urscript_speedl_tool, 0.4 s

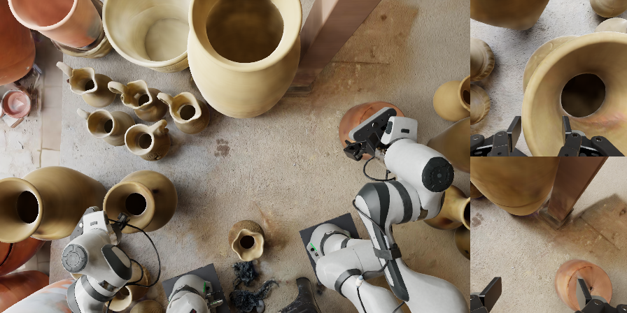R 362 1005 106, -11 93 35, 80 -12 58, 89. L -405 1182 -202, -1 100 6, 53 -5 85, 53. Camera 1612, -1 100 4, 100 1 0

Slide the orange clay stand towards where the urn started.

speedl(in_tool([-0.011, 0.133, 0.029, 0.11, -0.18, -0.42]), a=5) # right
rq_move(0) # right
speedl(in_tool([0.000, 0.003, -0.061, 0.00, 0.00, 0.01]), a=5) # left
rq_move(84) # left
